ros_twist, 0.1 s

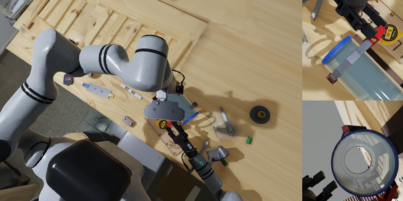R 254 -103 123, 36 93 0, -42 16 -89, 63. L 363 -36 201, 15 -9 -98, -41 90 -14, 40. Camera 228 -95 763, 11 19 -97, 54 -84 -10

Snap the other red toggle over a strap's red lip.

right_twist: {linear: {x: 0.011, y: 0.023, z: 0.000}, angular: {x: 0.00, y: 0.00, z: 0.00}}
right_gripper: {position: 0.064}
left_twist: {linear: {x: 0.000, y: 0.000, z: 0.000}, angular: {x: 0.00, y: 0.00, z: 0.00}}
left_gripper: {position: 0.040}
